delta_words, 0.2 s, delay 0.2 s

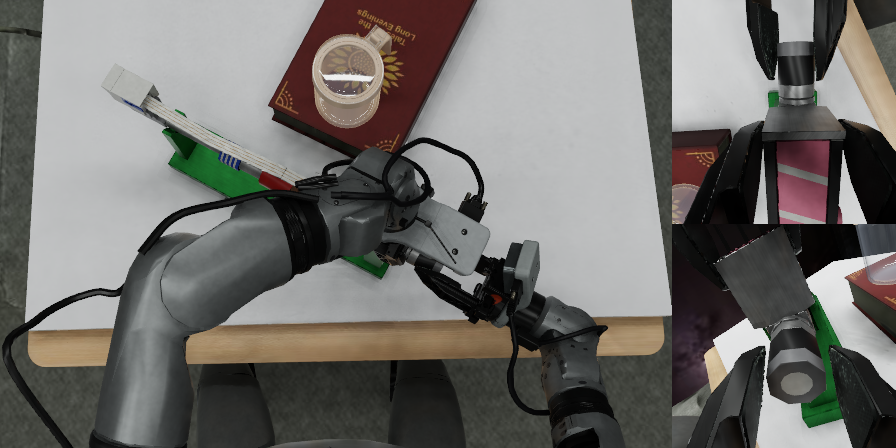R 106 842 116, -87 -2 49, 43 42 80, 36. L 75 788 131, 22 97 -12, -49 1 -87, 42. Camera 952, 0 98 18, 100 0 0

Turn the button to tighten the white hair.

R right 1 up 2 near 1 tipaway 40 cw 1 tipright 22 close 1 L right 0 close 3
